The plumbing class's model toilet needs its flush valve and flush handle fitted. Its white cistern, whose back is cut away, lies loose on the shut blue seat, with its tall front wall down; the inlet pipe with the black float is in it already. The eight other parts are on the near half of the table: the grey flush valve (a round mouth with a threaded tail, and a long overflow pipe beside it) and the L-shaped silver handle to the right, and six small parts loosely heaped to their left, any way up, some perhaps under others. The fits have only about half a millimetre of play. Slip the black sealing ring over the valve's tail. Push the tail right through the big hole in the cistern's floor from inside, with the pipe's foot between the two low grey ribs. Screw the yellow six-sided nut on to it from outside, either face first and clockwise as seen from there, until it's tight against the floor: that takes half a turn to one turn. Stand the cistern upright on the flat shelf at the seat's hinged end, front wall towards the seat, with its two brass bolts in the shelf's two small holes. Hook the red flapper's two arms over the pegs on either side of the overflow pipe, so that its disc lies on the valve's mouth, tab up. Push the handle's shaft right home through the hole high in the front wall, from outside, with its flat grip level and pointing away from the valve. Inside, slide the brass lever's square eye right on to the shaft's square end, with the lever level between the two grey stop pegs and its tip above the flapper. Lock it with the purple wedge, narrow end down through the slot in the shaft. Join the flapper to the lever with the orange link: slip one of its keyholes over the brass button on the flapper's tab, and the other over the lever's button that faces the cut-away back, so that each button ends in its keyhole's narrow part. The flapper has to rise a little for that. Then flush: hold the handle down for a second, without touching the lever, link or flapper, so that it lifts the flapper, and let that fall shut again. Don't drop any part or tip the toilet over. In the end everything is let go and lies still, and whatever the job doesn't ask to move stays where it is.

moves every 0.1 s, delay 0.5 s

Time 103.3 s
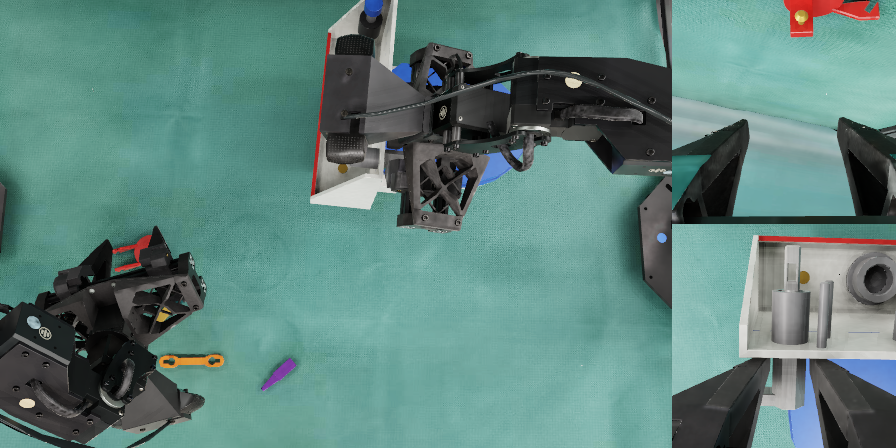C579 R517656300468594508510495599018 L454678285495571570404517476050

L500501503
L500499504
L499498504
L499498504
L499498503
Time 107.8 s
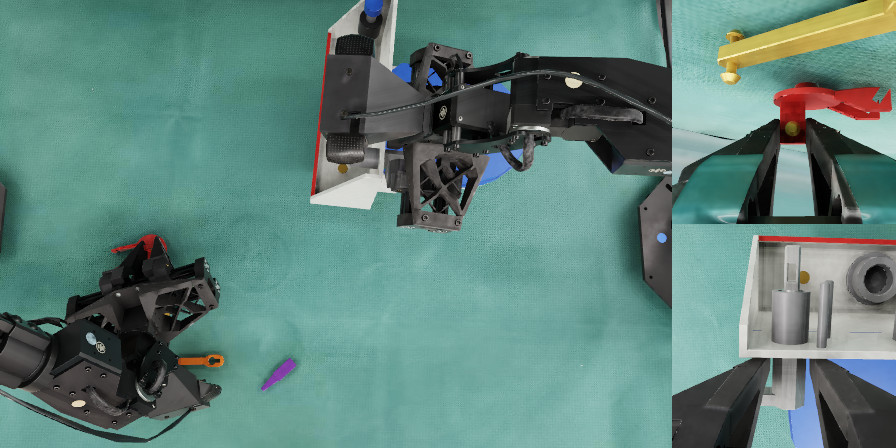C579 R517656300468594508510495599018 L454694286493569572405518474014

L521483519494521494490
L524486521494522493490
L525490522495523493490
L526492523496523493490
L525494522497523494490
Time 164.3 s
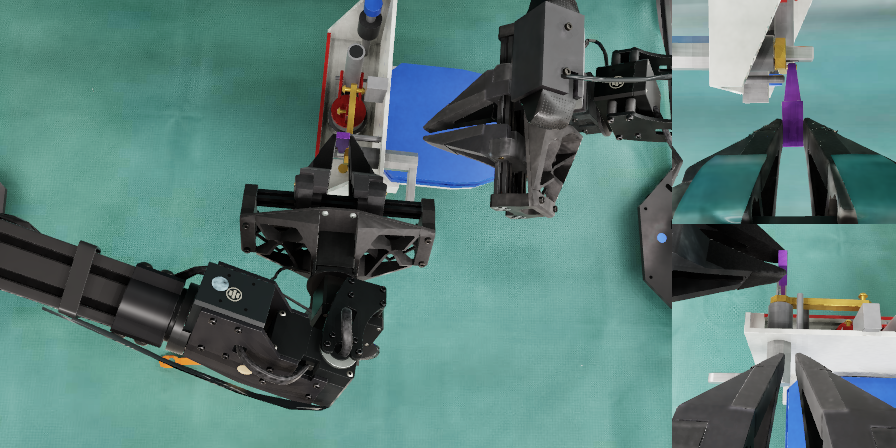C579 R523640301421561507509501600002 L507644301509552585400503509011

hold
hold
hold
L500498498
L500496497499500499490
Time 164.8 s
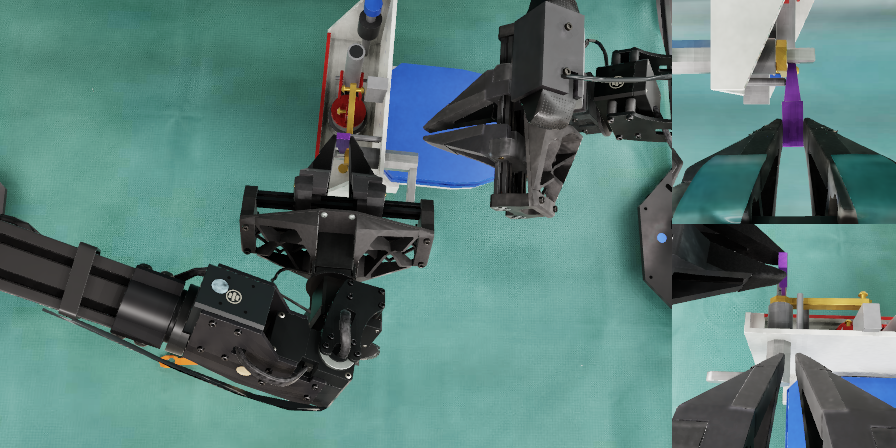C579 R523640301421561507509501600002 L507645301510551585401504509011

L500496496
L499496496
L499496495
L499499496
L499501497
L499502497501501500490
L499504497
L499506498
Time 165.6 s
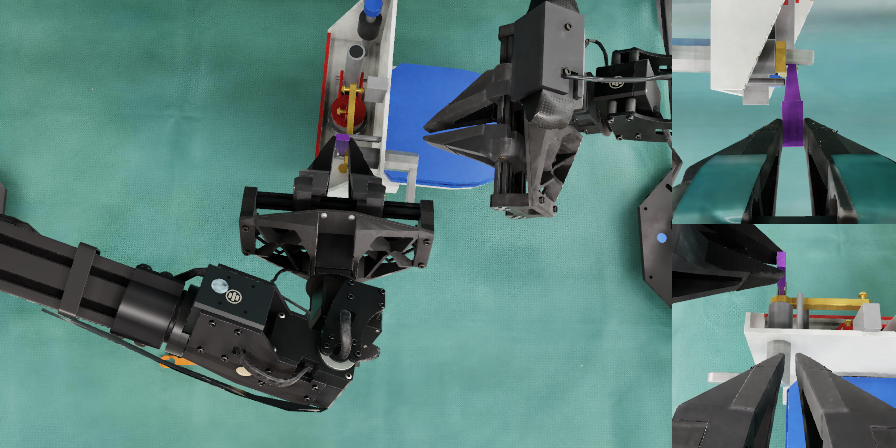C579 R523640301421561507509501600002 L507645300510552585400504509011

L499507498
L500508499501501501490
L500509499
L500510499
L499511500
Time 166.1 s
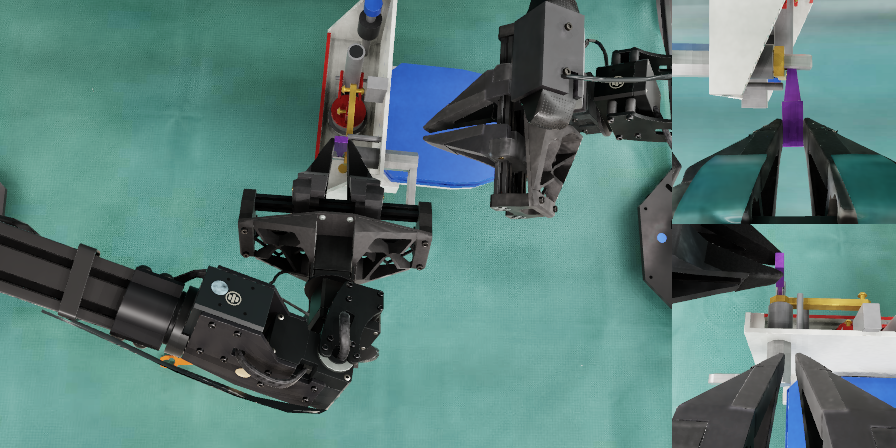C579 R523640301421561507509501600002 L506646300510552585400504509011

L500508500
L500504500501500501490
L501505500
L501505500
L500505500
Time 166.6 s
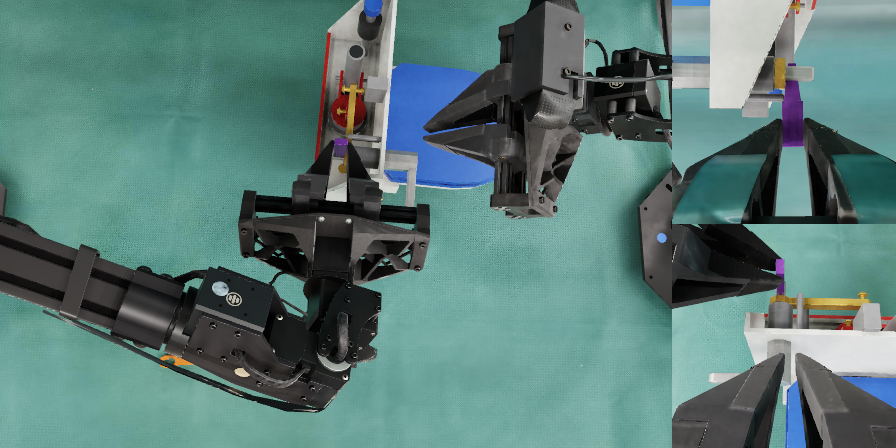C579 R523640301421561507509501600002 L506647300510552585401505509011

L500505500
L501505500
L500504500
L500505500
L500504499
L500504499
L500504500
L500504500
L500504500
L500505500
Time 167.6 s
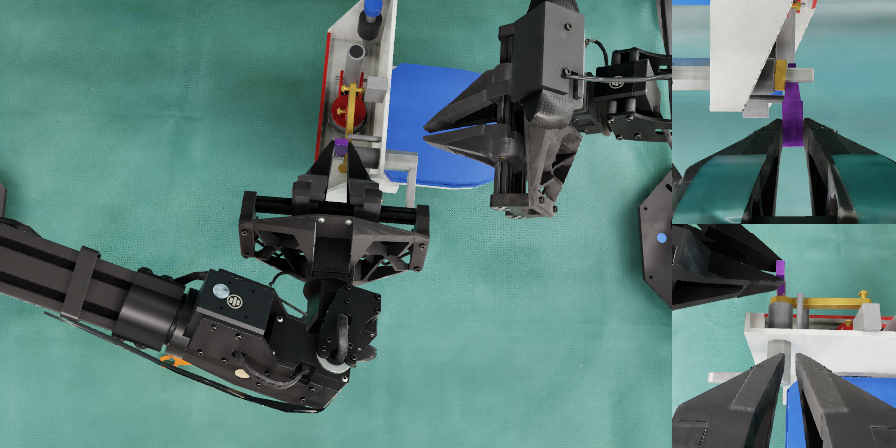C579 R523640301421561507509501600002 L507647300511551585401504510011

L500505500
L500505500
L500505500499500501516
L500505500499500501516
L500505500499500500512
hold
L499499501
L499498501
L500498501
L497493489500499500525
L494487475499498499525
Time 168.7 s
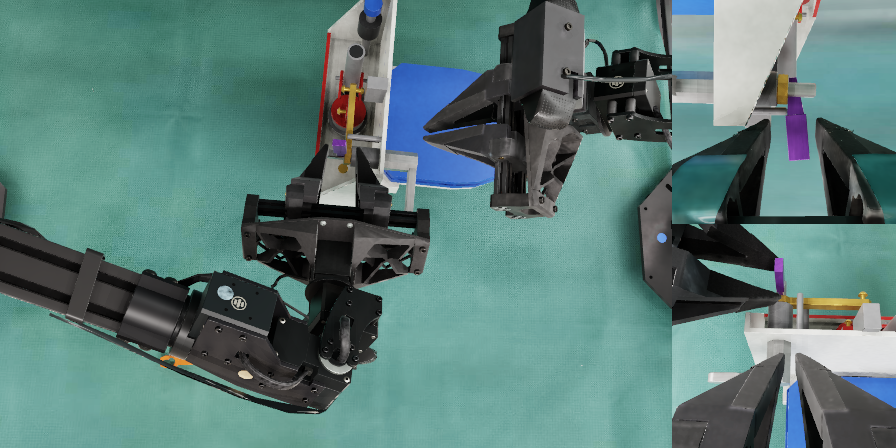C579 R523640301421561507509501600002 L507649300510552585401504510025

L486495469496493496514
L478507466493489495500
L473516471492484494500
L471519474491482494500
L471521477491482495500
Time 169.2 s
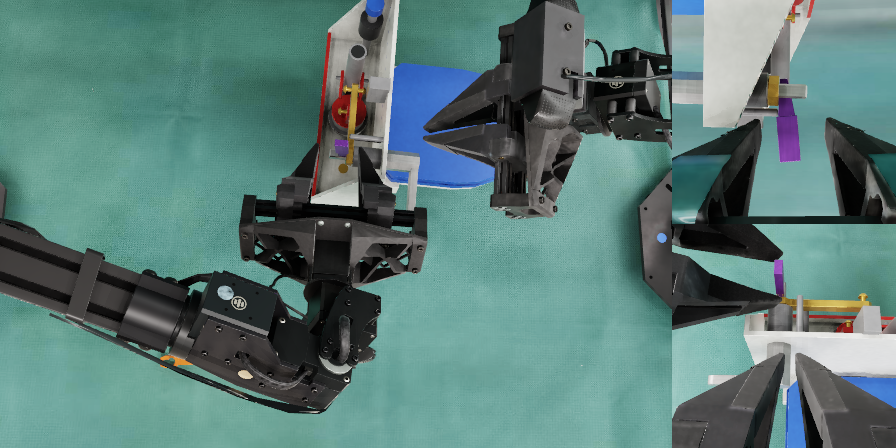C579 R523640301421561507509501600002 L506649299509552585400503508042

L470521478491482495500
L472520477492482495500
L473517478492481495500
L475514479492481495500
L476513479492481495500
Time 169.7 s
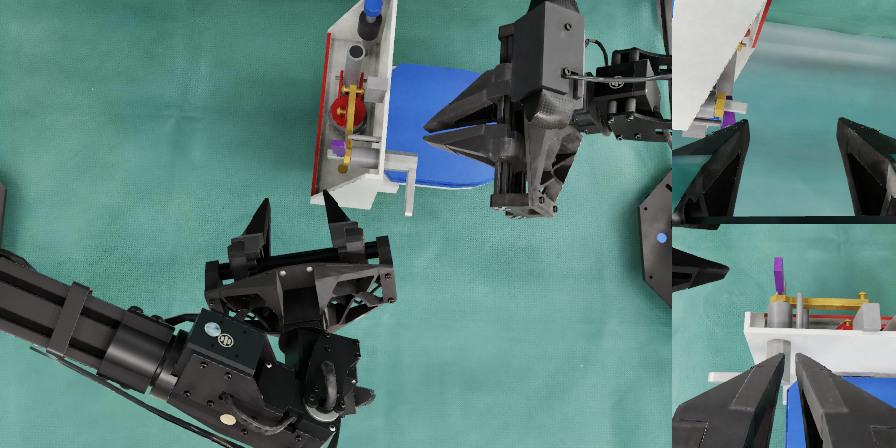C579 R523640301421561507509501600002 L494653288494562578403513482049

L478512479492481495500
L479510480492481495500
L482509480492481494500
L484508481492480494500
L485508482491480494500
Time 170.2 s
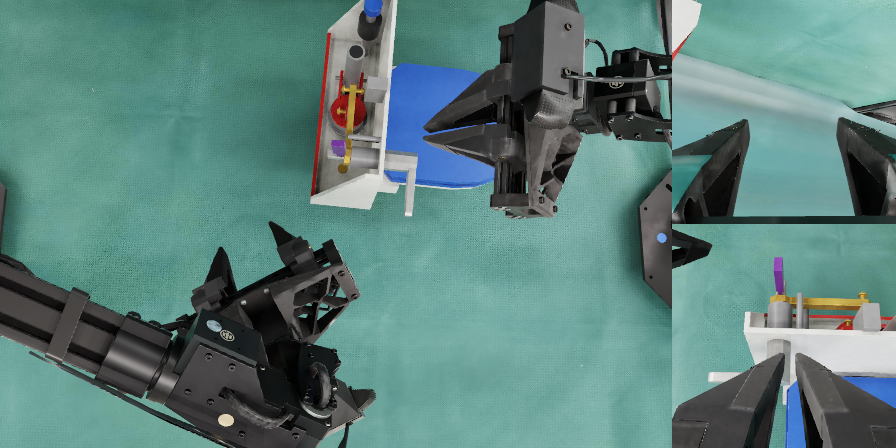C579 R523640301421561507509501600002 L484662281478570568413517454049

L487508482491480494500
L489507481492480493500
L490507481492480493500
L490506480492480494500
L491506480491480494500
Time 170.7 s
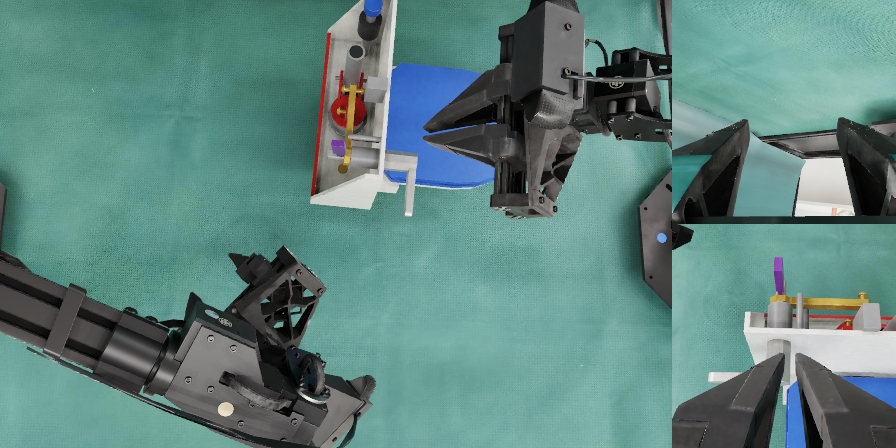C579 R523640301421561507509501600002 L475669272465580549435517426049

L492506480492480493500
L494506480492480493500
L494506478492480493500
L494506478492480493500
L494508479492480494500
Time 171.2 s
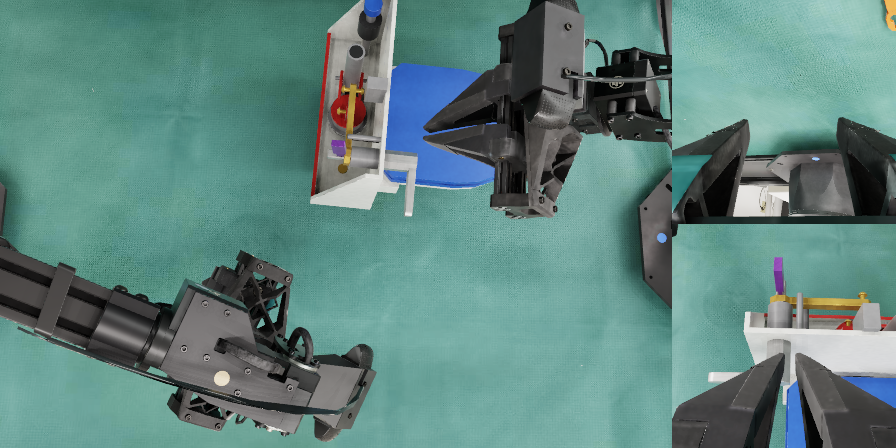C579 R523640301421561507509501600002 L471673265460586531460514409049

L494509481493482494500
L496505487495488496500
L498506492496494497500
L499508495498498498500
L500508496
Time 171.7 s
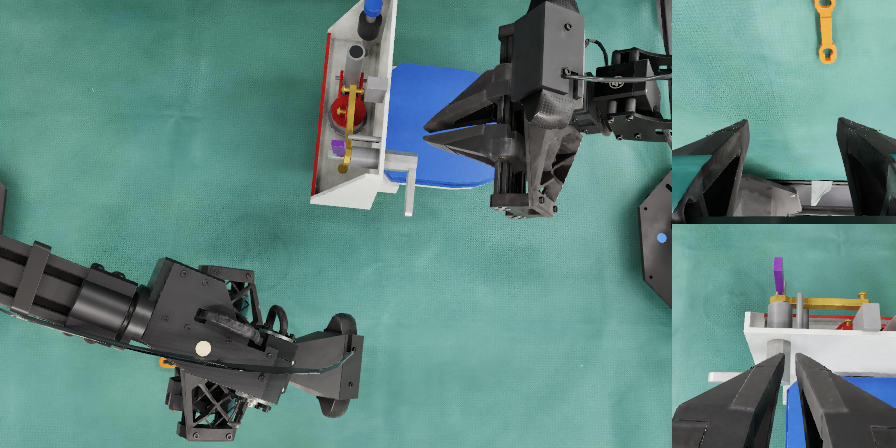C579 R523640301421561507509501600002 L467677257462592510492507401049

L500508497499499500500
L498509497
L498510497499499501500
L498511497
L498511497
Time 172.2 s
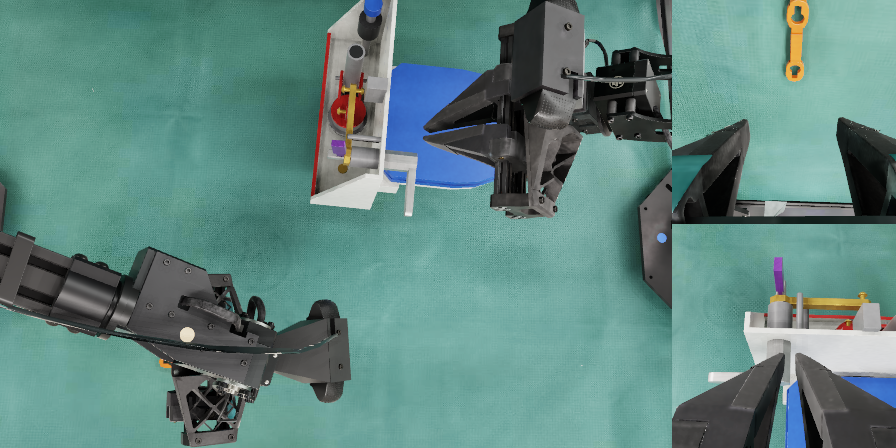C579 R523640301421561507509501600002 L466682254466594501506503400049

L498507497
L498505498
L498503498
L498503498
L498503498
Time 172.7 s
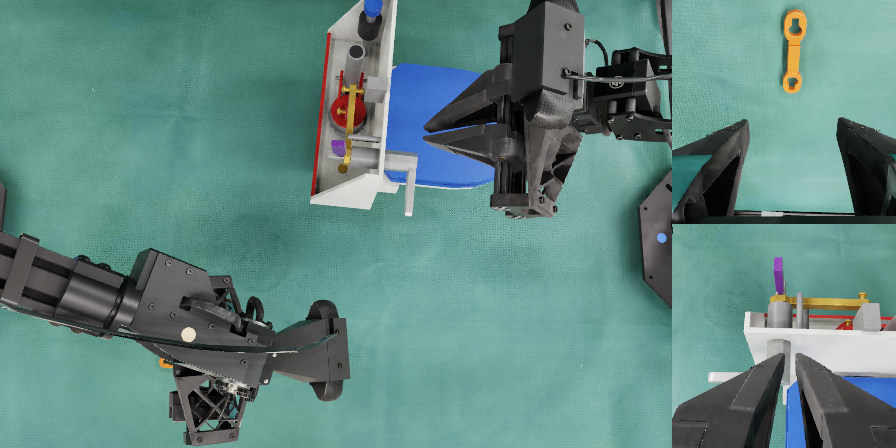C579 R523640301421561507509501600002 L466685253467594500507502400049

L498503498
L499502498
L500502498
hold
hold
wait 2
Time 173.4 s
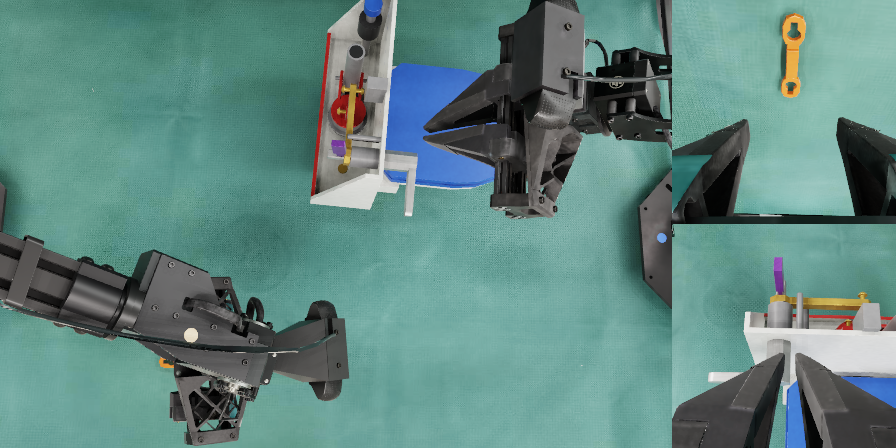C579 R523640301421561507509501600002 L466686253466594499507502400049

L500505499500502499477
L499512499500503499477
L498517500501504500486
L496520500501505500500
L497519499501505500500
L497517500500503500500
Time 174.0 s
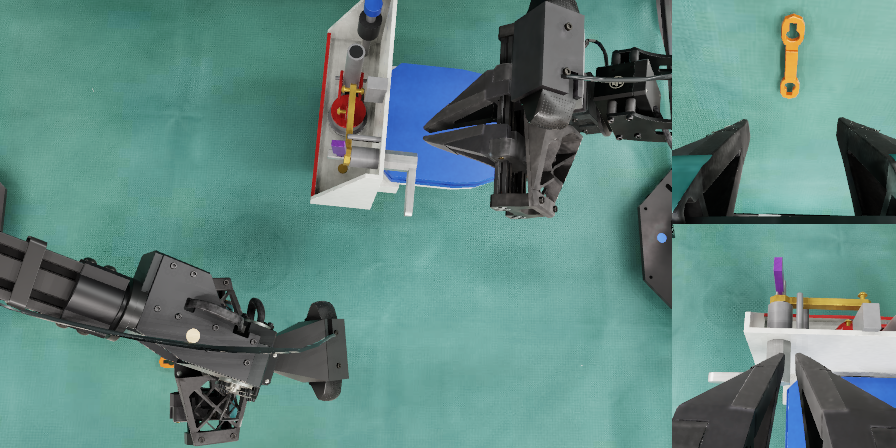C579 R523640301421561507509501600002 L466686253466594499507502400045

L497513500
L498511500
L498510500
L498510501
L498509500
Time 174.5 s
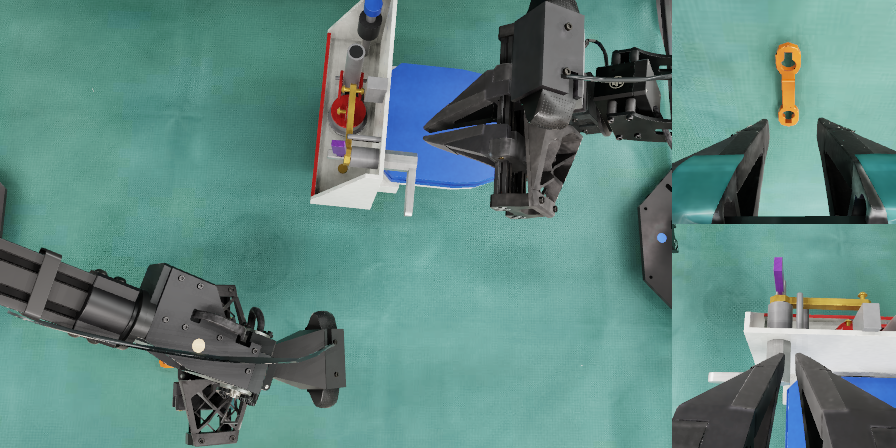C579 R523640301421561507509501600002 L466694253467594501503502400027

L498508500
L498505501
L498503502499500501500
L499501502
L498501502
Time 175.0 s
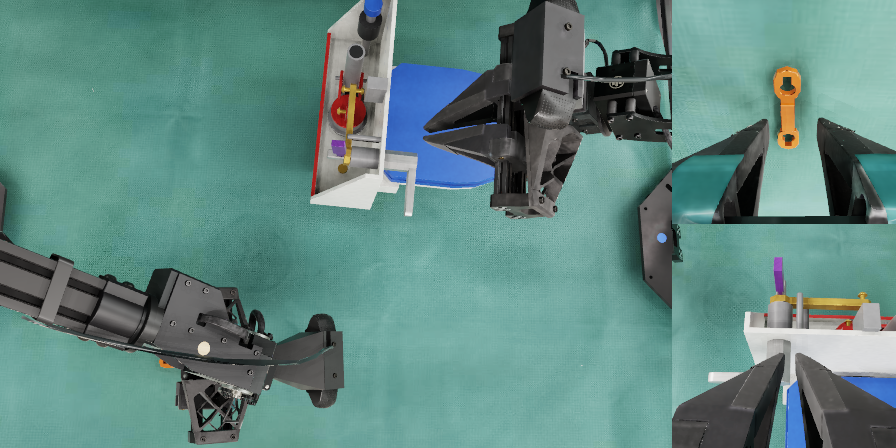C579 R523640301421561507509501600002 L466698253467594501503502400027

L499501503
L498501503
L499501503
L499501503
L499501502
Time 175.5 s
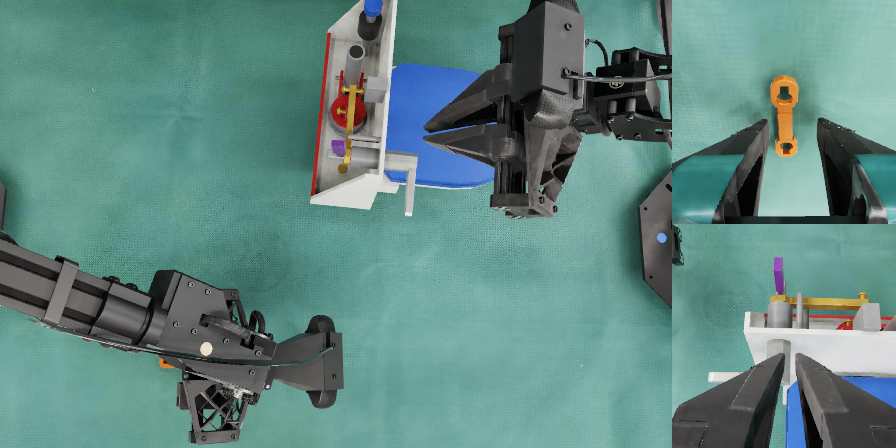C579 R523640301421561507509501600002 L466699252467594501502501400027

hold
hold
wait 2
L500500500500500500474
L500500500500500500474
L500500500500500500487
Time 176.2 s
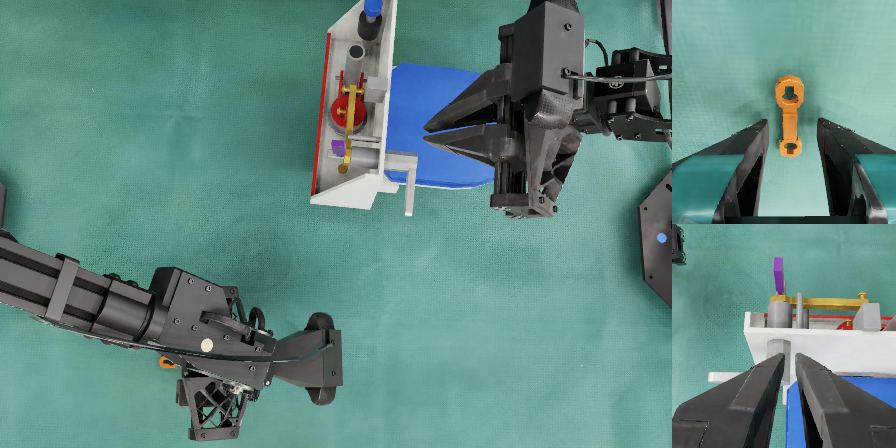C579 R523640301421561507509501600002 L466699253466594500502501400027

L500500500500500500494
L500500500500500500494
L500500500500500500494
L500486500
L500471500
L503464503500500496494
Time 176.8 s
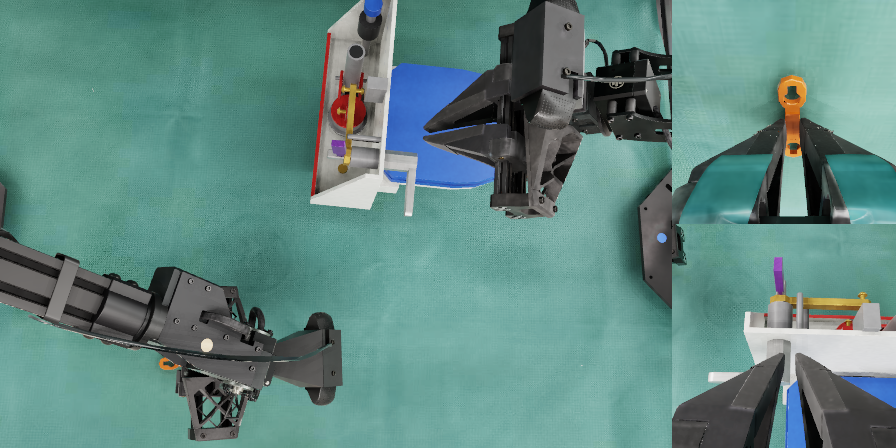C579 R523640301421561507509501600002 L465699253466594500502501400007

L507461505500500490494
L509470512501500483494
L508479519501499479494
L509487523501499477494
L511490526501499476494
L513493527501499476494
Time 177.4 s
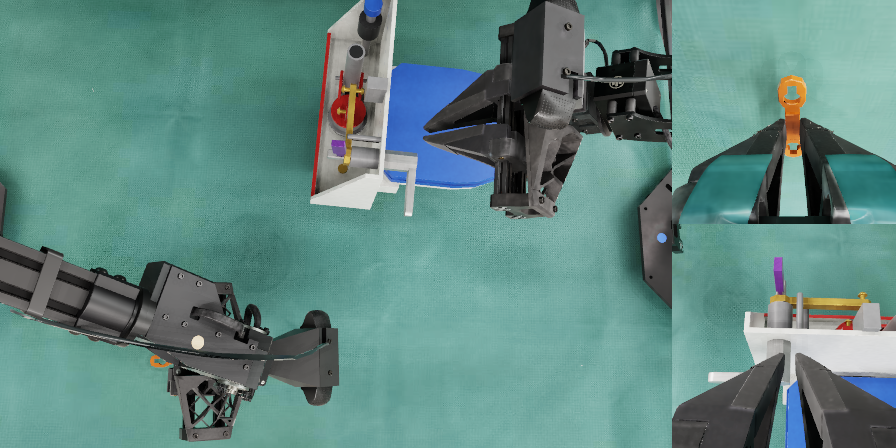C579 R523640301421561507509501600002 L465691254468595501501501400007

L514495528501499476494
L515496529501499476494
L516496530501499476494
L517496530501500476494
L517496530501500476494
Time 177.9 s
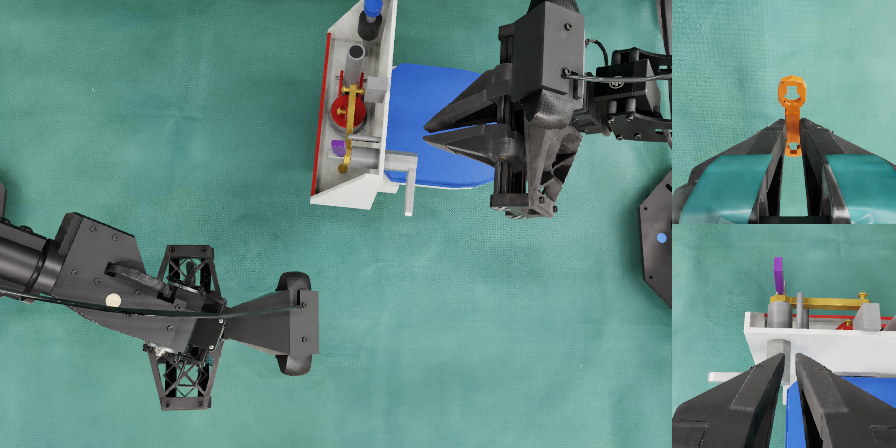C579 R523640301421561507509501600002 L468686263496600502501502400007

L518494529500500476494
L519493529500500475494
L519490528500501475494
L519489527500502476494
L518487527500502476494
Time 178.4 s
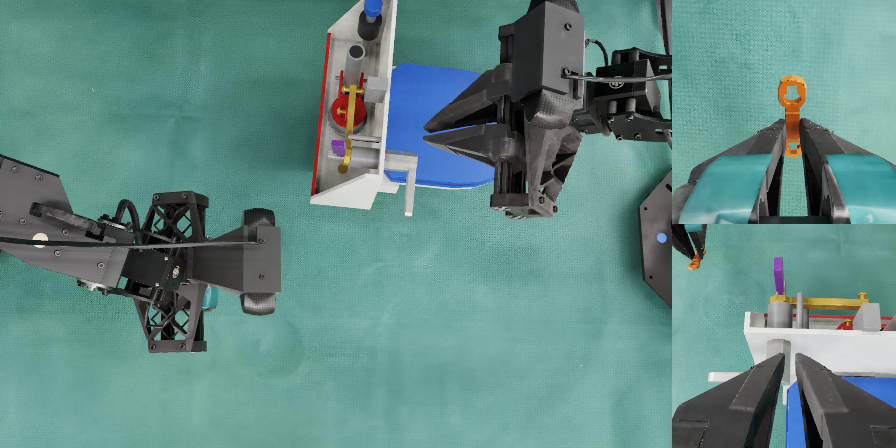C579 R523640301421561507509501600002 L474686276530595503503503400007

L518485527500503476494
L517482527499503476494
L517480527499504477494
L515479527499505477494
L514480528498505478494
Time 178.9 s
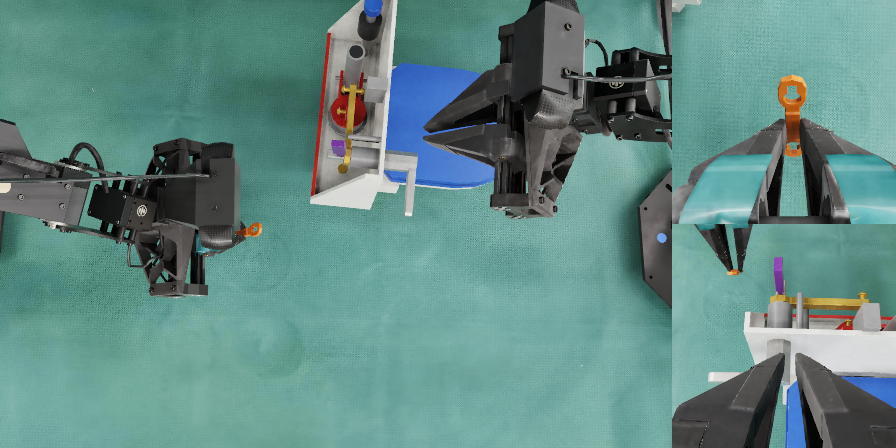C579 R523640301421561507509501600002 L482683290564577503503501400007

L511479530497504478494
L510478533497504478494
L509480531497504480494
L510482527498504484494
L510485518499503488494
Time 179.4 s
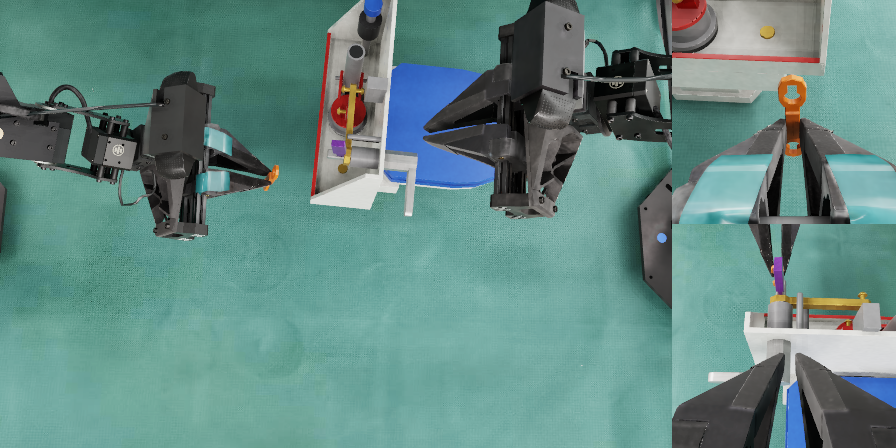C579 R523640301421561507509501600002 L489675303585552500499501400007

L514489510499502492494
L517492506499502494494
L517493505500501495494
L515495503500501497494
L514496500
